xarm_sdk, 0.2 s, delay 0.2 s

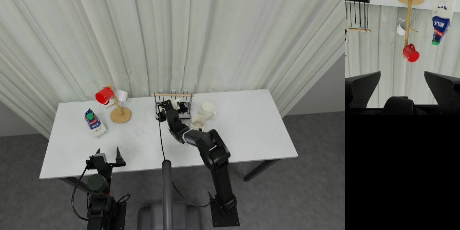R 523 -30 200, 94 9 -33, -20 93 -32, 82. L 246 268 256, 100 3 -8, -3 100 -9, 84. Camera -100 -9 1111, 53 -3 -85, -4 -100 1
right.set_servo_cartesian([523.1, -30.1, 200.3, -136.2, 62.9, -127.2])
right.set_gripper_position(833)
left.set_servo_cartesian([246.0, 268.4, 256.2, -132.1, 83.2, -130.3])
left.set_gripper_position(850)

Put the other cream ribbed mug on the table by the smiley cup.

right.set_servo_cartesian([511.1, -30.0, 214.6, -135.9, 63.8, -127.8])
right.set_gripper_position(425)
left.set_servo_cartesian([246.0, 268.5, 256.2, -132.1, 83.2, -130.4])
